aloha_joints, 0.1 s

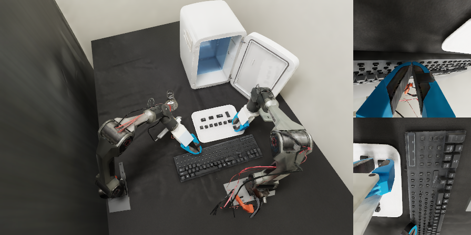R joints -17 95 -65 1 64 -145, 309 -293 26, -2 0 -100, -98 -22 2, 28. L joints 35 114 -70 -51 61 93, 173 -76 31, -40 -56 -73, 64 -74 22, 0. Camera -135 26 955, 48 0 -88, -2 -100 -2
[0.614, 1.984, -1.220, -0.894, 1.073, 1.615, 0.00, -0.299, 1.664, -1.141, 0.016, 1.121, -2.538, 0.21]

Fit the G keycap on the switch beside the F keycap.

[0.600, 2.023, -1.216, -0.873, 1.039, 1.606, 0.00, -0.298, 1.663, -1.137, 0.013, 1.119, -2.536, 0.22]
